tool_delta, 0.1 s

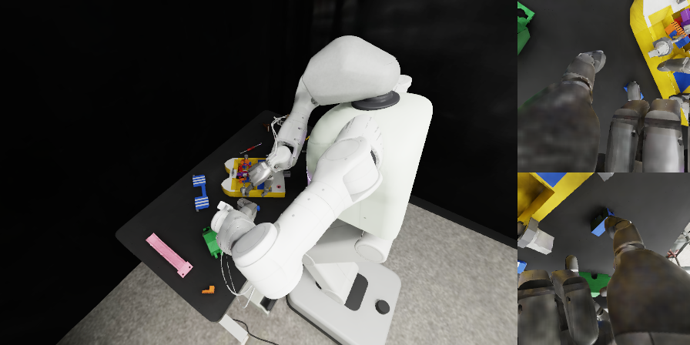R -13 859 653, -16 99 -4, 98 17 11, 56, tips -53 -64 200, -51 -132 201, -24 -79 96, -4 -83 91, 16 -88 80. L -89 825 541, -45 50 74, 89 14 44, 44, tips -48 68 199, -47 121 199, -25 76 100, -5 79 94, 14 83 85. Camera 935, 0 74 67, 100 0 0

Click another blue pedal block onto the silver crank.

R492501504500500500503t500499500i500500500r500500500l500500500 L500500500500500500501t500500500i500500500r500500500
